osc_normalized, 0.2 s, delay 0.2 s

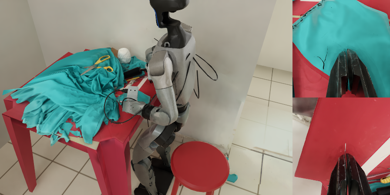R 156 -166 11, -1 -2 -100, 88 47 -2, 0. L 158 49 10, 25 -73 -63, -95 -31 -2, 0. Camera -277 880 848, 31 -70 -64, -91 -41 0

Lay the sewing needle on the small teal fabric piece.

[0.011, 0.033, 0.060, 0.000, 0.000, 0.000, 1.00, 0.000, 0.000, 0.000, 0.000, 0.000, 0.000, 1.00]
